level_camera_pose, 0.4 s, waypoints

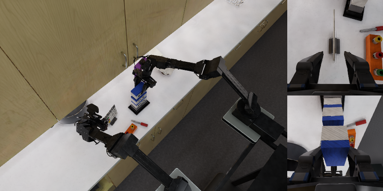R -11 1075 681, -25 92 -31, 73 -3 -68, 45. L -215 1158 531, 41 71 57, 85 -9 -51, 46. Camera 1264, 1 86 51, 100 -1 0
R497769420475592469573497432045 L446790383541571557585491449046

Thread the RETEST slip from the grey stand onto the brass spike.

R496767420474592470574499432035 L446790383542571556585491448046
